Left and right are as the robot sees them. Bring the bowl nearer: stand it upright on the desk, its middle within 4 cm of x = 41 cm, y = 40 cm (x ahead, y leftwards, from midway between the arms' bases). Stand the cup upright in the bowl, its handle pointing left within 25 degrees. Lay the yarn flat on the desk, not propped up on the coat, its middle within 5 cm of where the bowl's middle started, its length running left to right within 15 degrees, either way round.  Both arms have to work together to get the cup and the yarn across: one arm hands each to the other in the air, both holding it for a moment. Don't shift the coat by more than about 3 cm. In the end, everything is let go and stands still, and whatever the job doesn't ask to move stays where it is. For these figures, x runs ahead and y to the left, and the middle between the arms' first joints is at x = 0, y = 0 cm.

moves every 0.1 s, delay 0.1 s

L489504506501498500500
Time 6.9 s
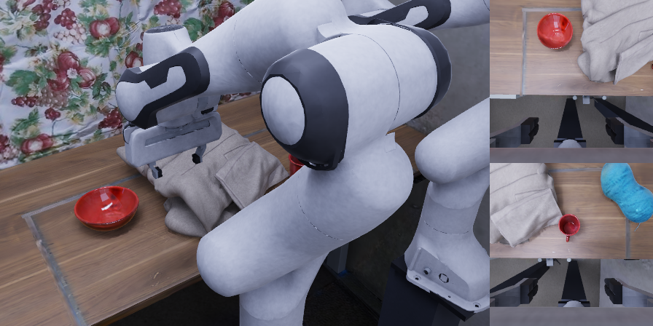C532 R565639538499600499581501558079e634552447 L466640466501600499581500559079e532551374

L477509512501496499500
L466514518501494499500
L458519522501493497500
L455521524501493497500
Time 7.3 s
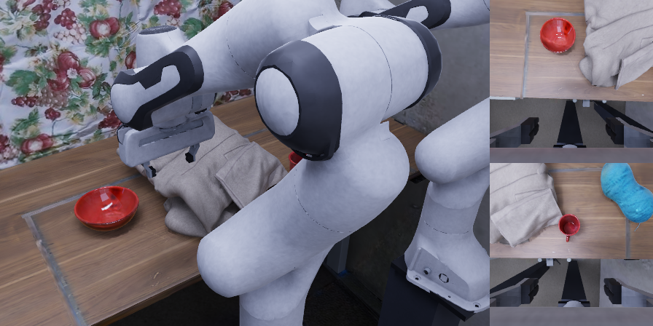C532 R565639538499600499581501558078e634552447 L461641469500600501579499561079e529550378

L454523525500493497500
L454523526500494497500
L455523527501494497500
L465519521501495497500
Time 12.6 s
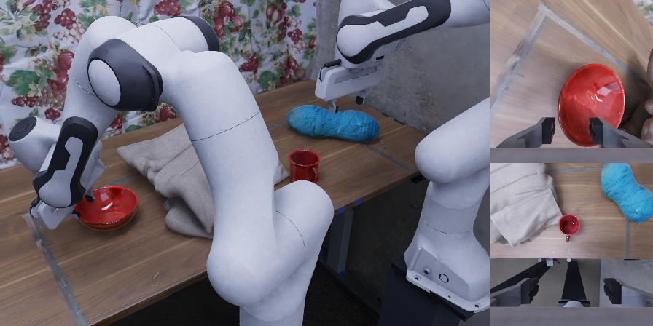C532 R565639538499600499581501558078e634552447 L401691496520593531548463579040e467568432

L499523506504501498500
L501519507
L501514506
L501511505
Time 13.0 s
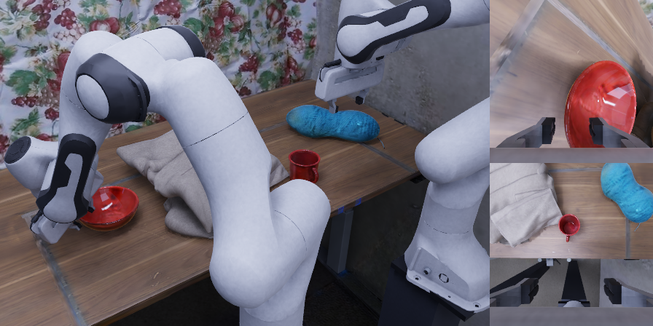C532 R565639538499600499581501558078e634552447 L400698496523591535548458577040e462572432

L500509503
L500509503
L500508502
L500509502
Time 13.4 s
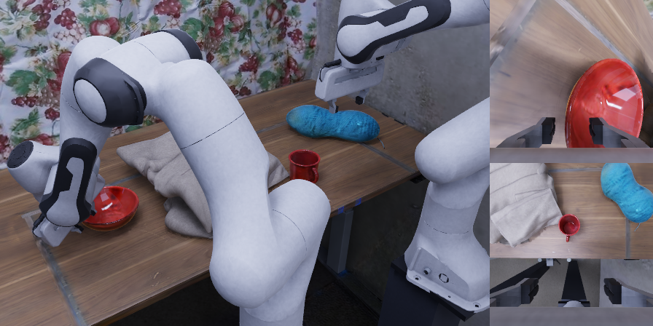C532 R565639538499600499581501558078e634552447 L401701497523591536548458577040e461574433

L501509502
L501508502
L501505502
L500503501
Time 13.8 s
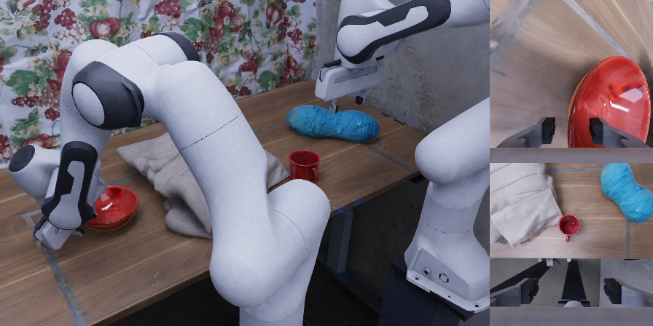C532 R565639538499600499581501558078e634552447 L401704498523591536548458577040e460575434

L500501501500500500460
L500500501500500500460
L500500501500500500477
L501500501500500500492
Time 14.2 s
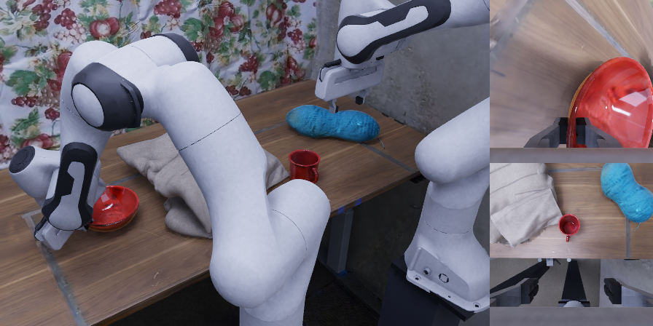C532 R565639538499600499581501558078e634552447 L401704498523591536548458577008e460576434

L501500501500500500493
L501500501500500500493
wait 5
R501502509499499502500 L503491491
R502504517498497503500 L505482482
R504506527498496505500 L508475470
R504508534497495506500 L513467459
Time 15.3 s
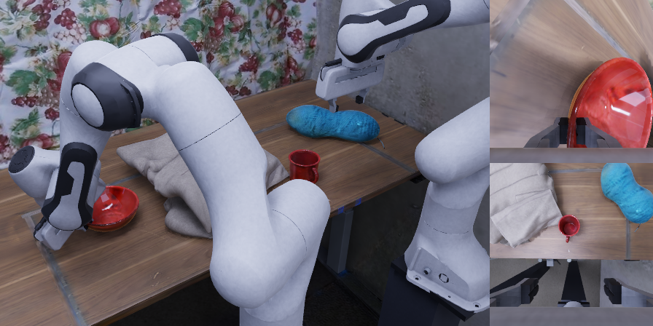C532 R565639540498600498581503559078e633551448 L400703497522591536548458577008e460575433

R503509535496495506500 L516465454
R503510535496494506500 L521466450
R501510535496494506500 L524469447
R501510536496494506500 L525473445
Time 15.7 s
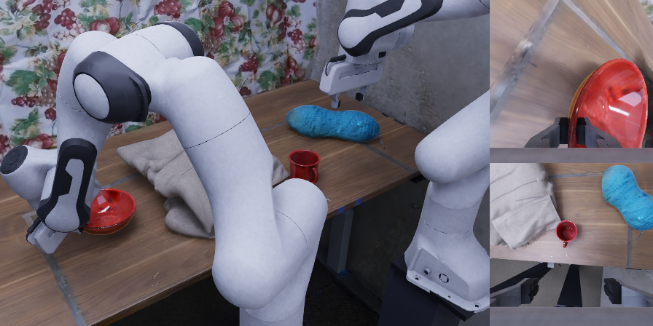C532 R567641549493600496578508562078e630549455 L401697487521591536548458577008e463569428

R499508527497496505500 L522478456
R499508528497496505500 L522482455
R498508528497495506500 L523484454
R499509532496494507500 L524486449
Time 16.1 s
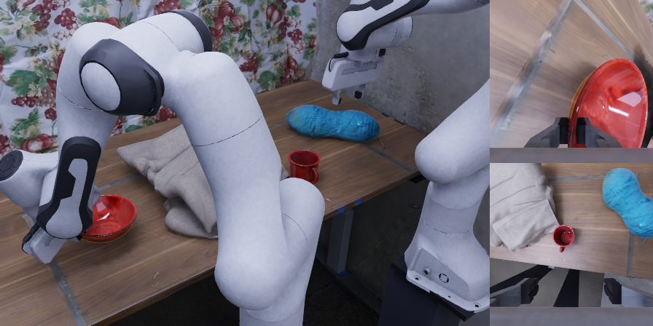C532 R569643557489599492575513565078e627547463 L404693475521591536548458577008e468563422

R498508526497495506500 L521487457
R499509529497495505500 L521489456
R498510530497495506500 L522492455
R499510534497494507500 L523494451
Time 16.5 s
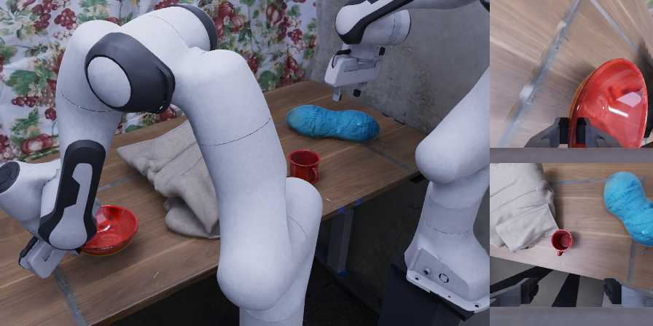C532 R569645564484598489571519567078e623546470 L408693463521591536548459577008e471560418

R501512540496494507500 L524501449
R502514545496493508500 L523507450
R501512537496494506500 L520506461
R501514539495493506500 L516510471
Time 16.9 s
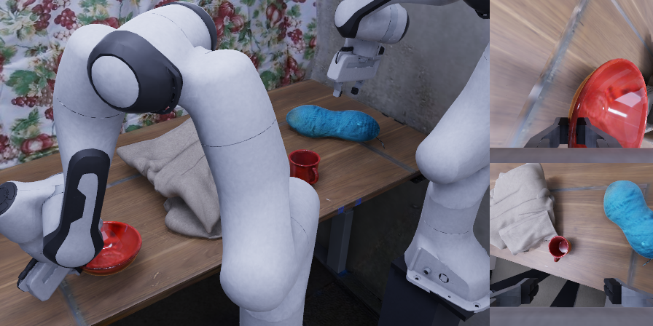C532 R571647574478597486567525570078e618546479 L412696450522591536548458577008e472558414

R500514541494492507500 L513513479
R499511533495493506500 L510510486
R501512537495493506500 L508512490
R502514540494492507500 L506513493
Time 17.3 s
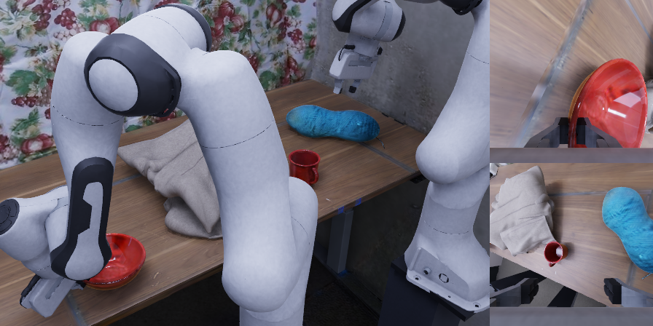C532 R572650584473595482561531573078e611547490 L415699444523590536548457577008e471559413

R501511532495494506500 L504510494
R504514538495493507500 L504508495
R504516541495493507500 L503507497
R503513533495494506500 L502504498
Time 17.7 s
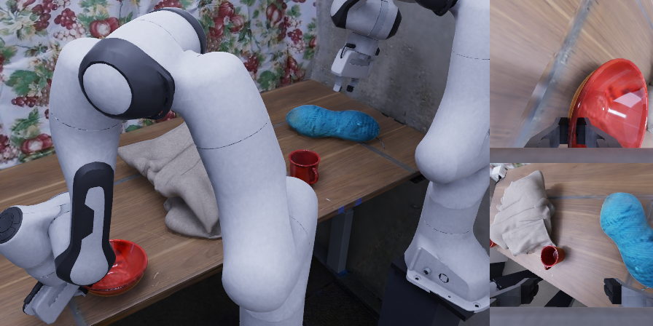C532 R572653593469592477555537575078e605551500 L416703443523591536548458577008e469560414

R504515538495493507500 L502504498
R503517541495492508500 L502504498
R502513534496494507500 L502503498
R503516537495494507500 L502503498500501500536
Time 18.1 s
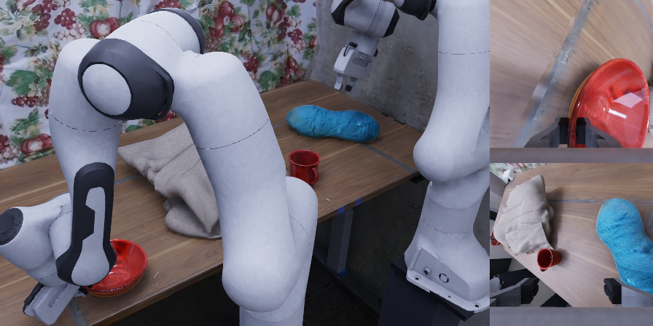C532 R574656603465590472549542576078e600556510 L415703443522591536547458577008e468560414

R502519540495493508500 L502503498500501500536
R500515533495494507500 L502503498500501500531
R501519537495493508500 L501501498500500500509
R501522540495492509500 L500499498
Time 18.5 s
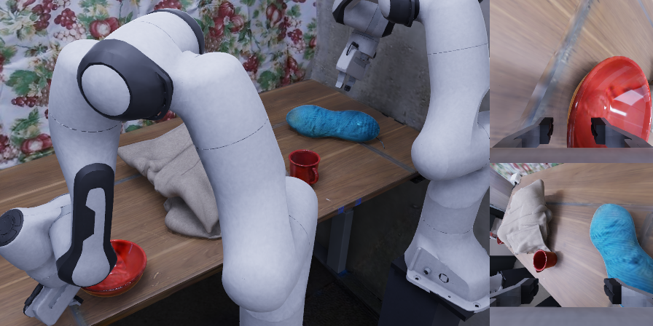C532 R576660612462587467543548577078e598563521 L416704443522591536548458577044e468560414

R500517533496493508500 L500498499
R501521536496493508500 L499492497
R502524538495493509500 L498485495
R500519531496494508500 L499485495
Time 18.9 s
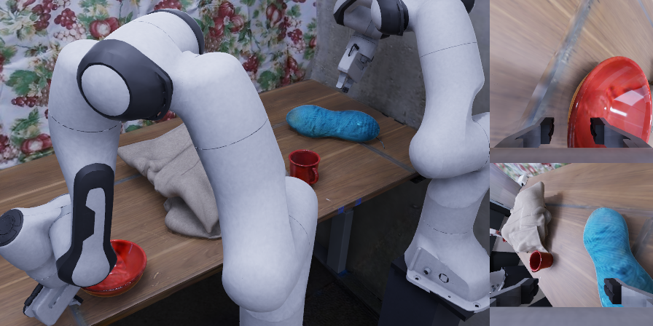C532 R577665621459583462536553577078e598573531 L415704443522591536548458577043e468560414

R501525533495493509500 L498472491
R501529534495492510500 L498462488
R500524528496494508500 L500464488
R500526525497494508500 L501461487499500497535
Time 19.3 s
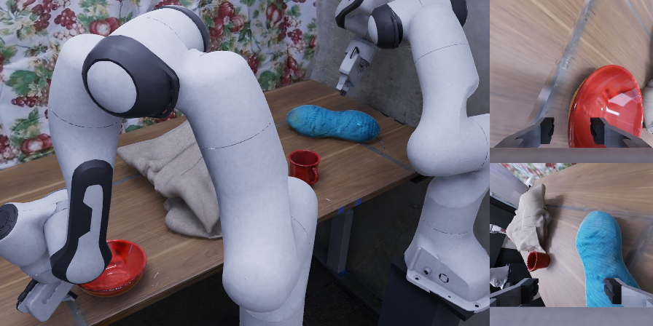C532 R578672630456578456527558577078e600586541 L412697442520591537549458576043e471558412

R499524521497494507500 L504463487498500497535
R498521518497495507500 L506465487498499497522
R498518516497495507500 L507468487498499497500
R499513512498496506500 L509476489498499497500
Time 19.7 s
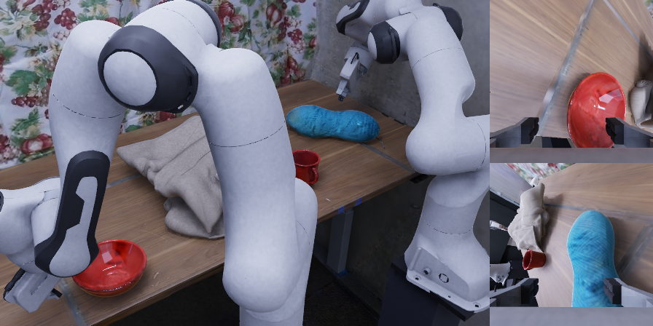C532 R578678634455576453522561576078e602596547 L410690440520590537550458576079e476555410

R499511510499497505500 L511480489498499497500
R499510508499497505500 L511482490497499496500
R498508506499498505500 L511483490497499496500
R498508505499498505500 L510483490497499497500
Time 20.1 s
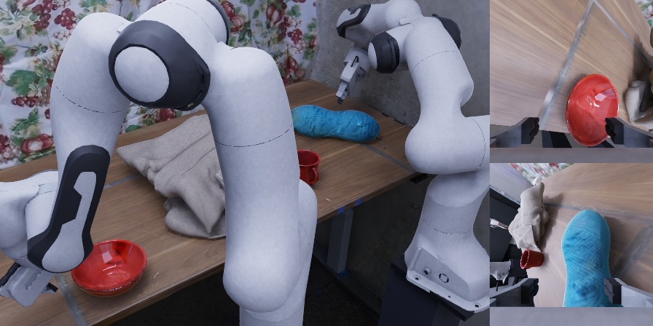C532 R578681636454574451519562576078e604603550 L410685439520590538550457575078e479553409

R499509505498498505500 L510483490498499497500
R499509504498498504500 L510483490498499497500
R500509504498498504500 L510484490498499497500
R499506504499498504500 L510487490497499497500
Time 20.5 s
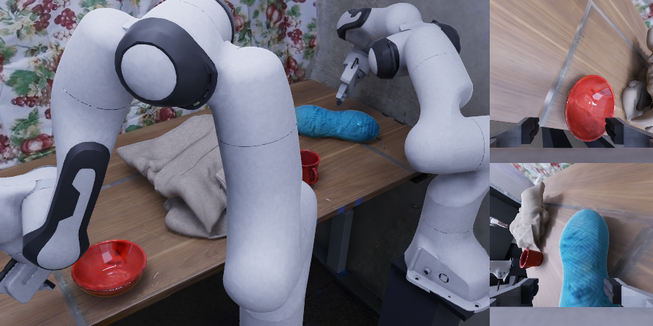C532 R578683637454573450517563576078e605607551 L409682439520590538550457575078e481552408

R499504503499499504500 L511490491497499497500
R499502502499499503500 L512492492497499496500
R499501501499499503500 L512494492498499496500
R498500500499499503500 L512494492498499496500
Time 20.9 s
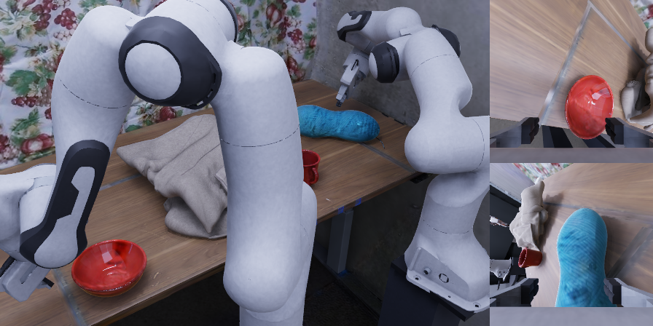C532 R578684638454573449516563576078e606610552 L409681438520590538550457575078e482552407

R498500500499500503500 L511494492497499497500
R499501500499500503500 L511494492497499497500
R499501500499500503500 L511494492497499497500
R499501500499500503500 L511494492498499497500
R499501500499500503500 L511494493498499497500
R499501500499500503500 L511494493498499497500
L511494493498499497500
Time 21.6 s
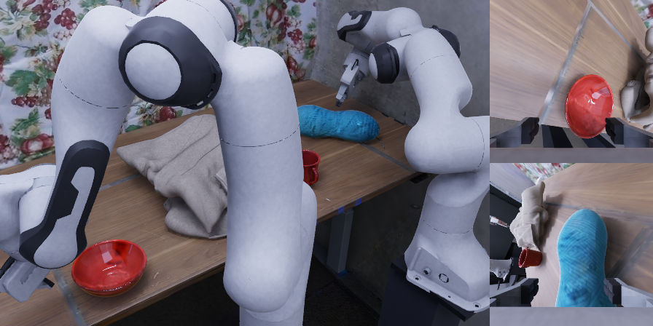C532 R578684638453572449516564576078e606611552 L409681438521590538550457575078e482552407

L511494493498499497500
L511494493498499497500
L509494493498499498500
L507495495
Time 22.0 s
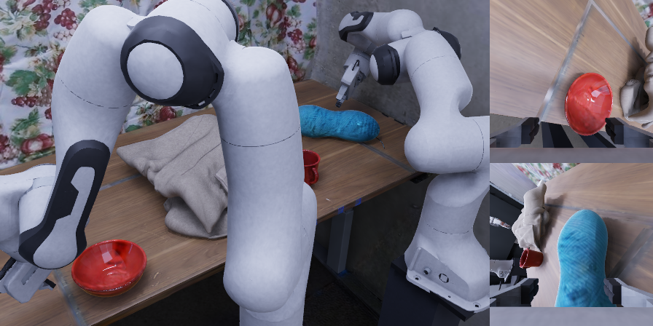C532 R578684638452571449515564575078e607612552 L410681437522590537549457576078e483551407

L504496498
L503498500
L502500501
hold
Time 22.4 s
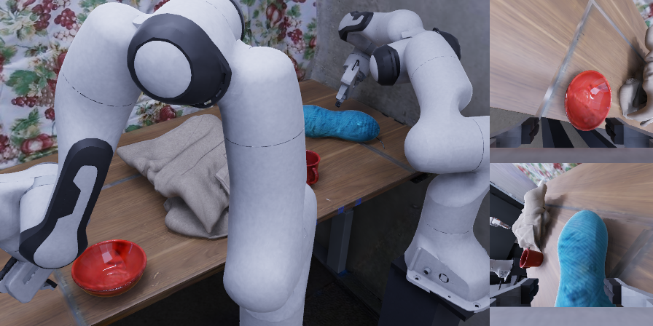C532 R578684638452571449514564575078e607612552 L412679436522590537548457576078e485550406

hold
R500504498
R499508496
R499514494
R498519492
R497523492
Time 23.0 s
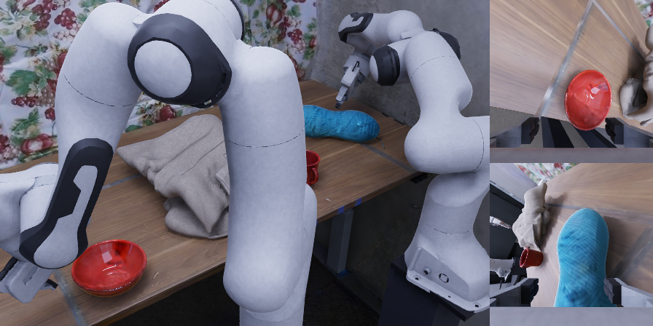C532 R578686637452570448514565575078e607612552 L412679436522590536548457577078e485550406

R496525492
R496526492501502499500
R496525491
R497527490
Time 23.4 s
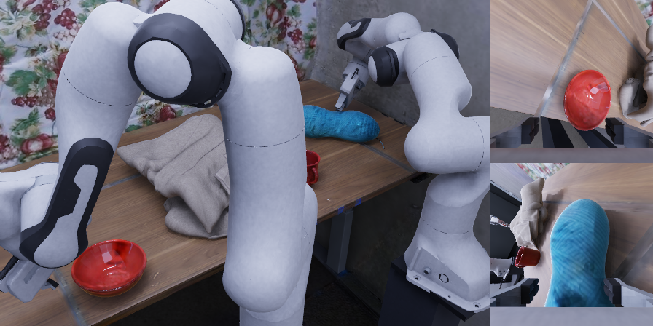C532 R577692635451570447513565574078e606613552 L412680436523590536548457577078e485550406

R497526490
R497520492
R497517494
R497517494
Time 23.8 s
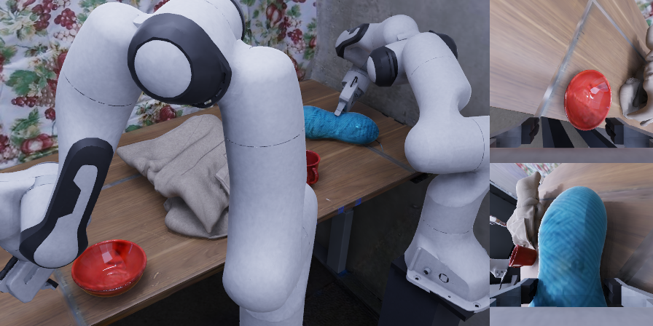C532 R577697633451569447514566574078e605613552 L412680436523590536548457577078e485550406

R497518494
R498519493
R498521493502501498500
R498523492502501498500
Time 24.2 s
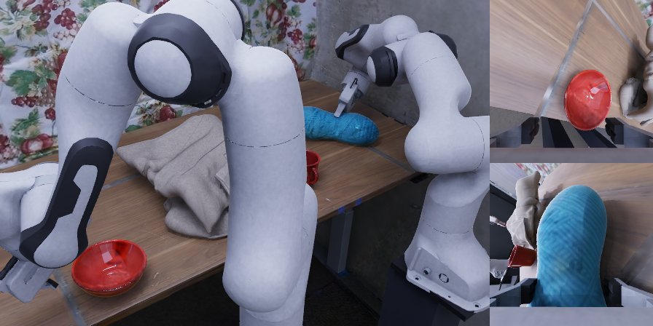C532 R577698633451569447513566574078e605613552 L412680436523590536548457577078e485550406

R498525492502501498500
R498524492502501498500
R498524492502501498500
R498524492502501498500
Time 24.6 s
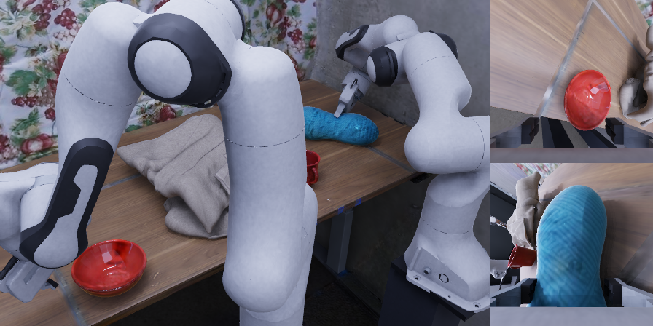C532 R577698633450569447514566574078e605613552 L412680436523590536548457577078e485550406

R498524492502500497500
R498524492503500497460
R498524492503500497460
R499525494503501497460
